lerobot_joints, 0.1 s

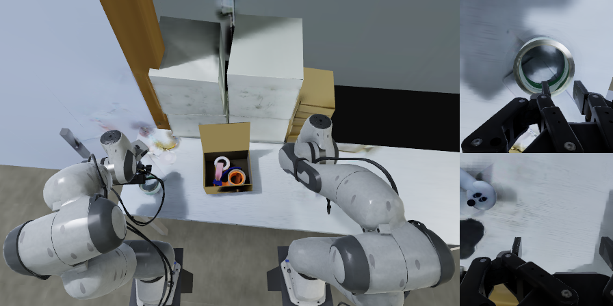R joints 0 -22 4 -157 1 134 -3, 375 -283 179, 0 0 -100, -11 99 0, 88. L joints -1 -13 16 -160 7 147 8, 365 395 111, 0 0 -100, -5 100 0, 31. Camera -94 10 1211, 46 -1 -89, -1 -100 0
{"right_j1.pos": -0.1, "right_j2.pos": -22.3, "right_j3.pos": 3.6, "right_j4.pos": -156.8, "right_j5.pos": 1.4, "right_j6.pos": 133.8, "right_j7.pos": -2.8, "right_grip.pos": 100, "left_j1.pos": -1.2, "left_j2.pos": -12.9, "left_j3.pos": 16.2, "left_j4.pos": -159.9, "left_j5.pos": 6.7, "left_j6.pos": 147.0, "left_j7.pos": 7.6, "left_grip.pos": 36}

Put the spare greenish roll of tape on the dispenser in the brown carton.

{"right_j1.pos": -0.1, "right_j2.pos": -22.3, "right_j3.pos": 3.6, "right_j4.pos": -156.8, "right_j5.pos": 1.4, "right_j6.pos": 133.8, "right_j7.pos": -2.8, "right_grip.pos": 100, "left_j1.pos": -0.5, "left_j2.pos": -11.4, "left_j3.pos": 17.5, "left_j4.pos": -159.7, "left_j5.pos": 6.7, "left_j6.pos": 148.2, "left_j7.pos": 9.4, "left_grip.pos": 36}
